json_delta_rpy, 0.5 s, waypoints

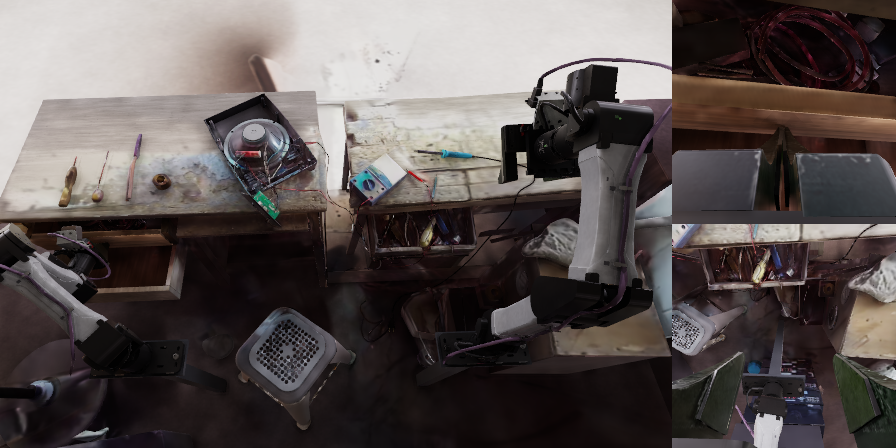R 279 -439 313, 47 1 -88, 3 -100 0, 87. L 358 643 -119, 95 1 -31, 5 -99 12, 0. Camera -152 -49 933, 47 -2 -88, -3 -100 0

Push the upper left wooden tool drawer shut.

{"right": {"position": {"x": -0.2, "y": 0.0, "z": 0.2}, "rotation": {"roll": 0.0, "pitch": 0.0, "yaw": -0.1}}, "left": {"position": {"x": 11.3, "y": 12.3, "z": 27.2}, "rotation": {"roll": 6.0, "pitch": -5.0, "yaw": -0.8}}}
